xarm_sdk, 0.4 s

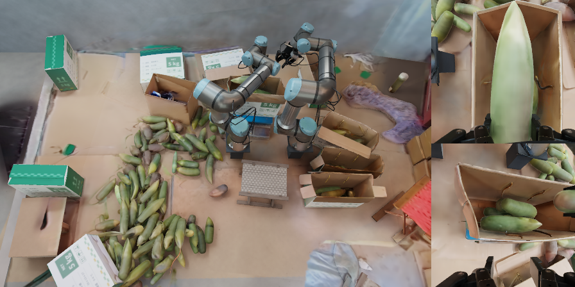R 434 -64 470, -11 40 -91, 7 92 39, 50. L 340 98 437, -11 0 -99, 99 -4 -11, 48. Camera -949 364 2039, 45 0 -89, 0 -100 0
right.set_servo_cartesian([433.8, -63.6, 469.8, 156.8, -7.4, 178.9])
right.set_gripper_position(488)
left.set_servo_cartesian([340.4, 97.9, 436.8, -174.0, 0.2, 87.7])
left.set_gripper_position(470)

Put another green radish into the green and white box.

right.set_servo_cartesian([433.6, -63.6, 469.7, 156.8, -7.4, 178.9])
right.set_gripper_position(483)
left.set_servo_cartesian([321.2, 99.1, 332.1, -159.8, 0.2, 87.7])
left.set_gripper_position(84)
